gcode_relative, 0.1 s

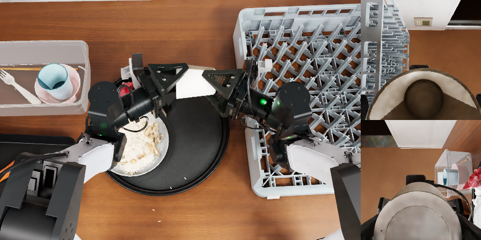R 376 -23 203, 49 87 -2, -3 -1 -100, 63. L 385 32 200, 51 -86 -2, 3 -1 100, 93. Camera 24 43 888, 36 -1 -93, -2 -100 0

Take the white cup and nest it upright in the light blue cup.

T1 G91 G1 X0.0 Y0.0 Z0.0 A0.0 B0.0 C0.0 S59.0
T2 G91 G1 X0.2 Y0.4 Z-0.8 A0.0 B0.0 C0.0 S93.6
